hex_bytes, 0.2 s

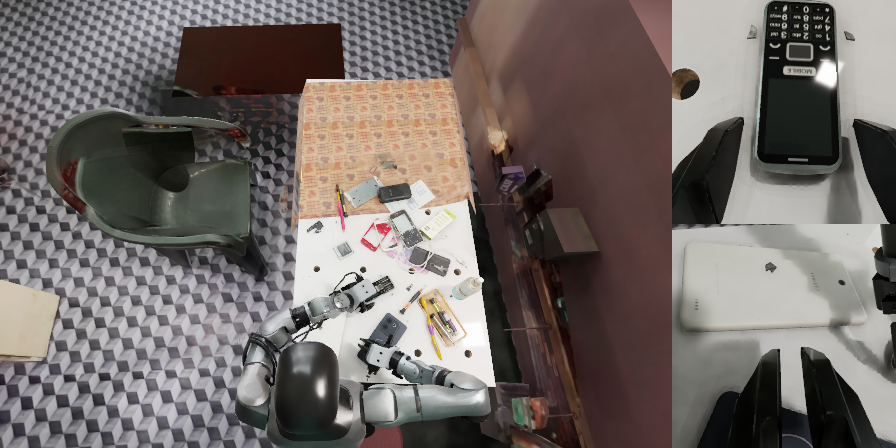R 86 1058 71, -75 50 44, 39 -21 90, 10. L 108 1101 220, 62 71 34, 48 0 -88, 63. Camera 1122, 1 92 39, 100 -1 0

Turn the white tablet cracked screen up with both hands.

7FB7F682982E7EA84AE347E87E577F85F81878837C
